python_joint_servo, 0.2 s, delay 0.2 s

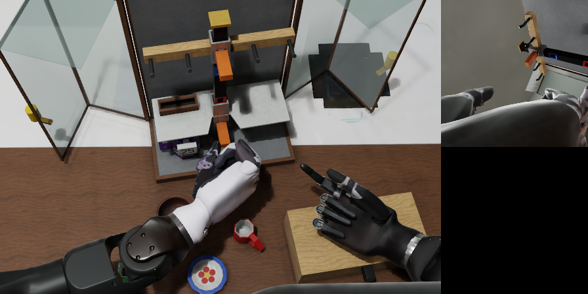R joints -32 -50 54 -19 122 -2 -17, 416 -83 179, 53 55 65, 51 40 -76, 59, tips -26 81 166, -28 159 171, -36 102 114, -47 103 106, -63 105 95. L joints -44 33 -69 -11 126 6 -15, 487 45 122, 98 13 -18, 12 -99 -6, 27, tips 15 107 153, 13 159 153, 27 113 100, 43 111 100, 65 111 101. Camera 97 54 858, 46 0 -89, 1 -100 0
right.servo_j([-0.551, -0.866, 0.937, -0.327, 2.126, -0.042, -0.289])
right.gripper.move(0.059)
right.move_thumb(-0.026, 0.081, 0.166)
right.move_index(-0.028, 0.159, 0.171)
right.move_middle(-0.036, 0.102, 0.114)
right.move_ring(-0.047, 0.103, 0.106)
right.move_little(-0.063, 0.105, 0.095)
left.servo_j([-0.761, 0.583, -1.210, -0.188, 2.198, 0.111, -0.254])
left.gripper.move(0.027)
left.move_thumb(0.015, 0.107, 0.153)
left.move_index(0.013, 0.159, 0.153)
left.move_middle(0.027, 0.113, 0.100)
left.move_ring(0.043, 0.111, 0.100)
left.move_little(0.065, 0.111, 0.101)

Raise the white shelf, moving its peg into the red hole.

right.gripper.move(0.065)
left.servo_j([-0.734, 0.558, -1.208, -0.160, 2.190, 0.088, -0.250])
left.gripper.move(0.033)
left.move_index(0.013, 0.159, 0.152)
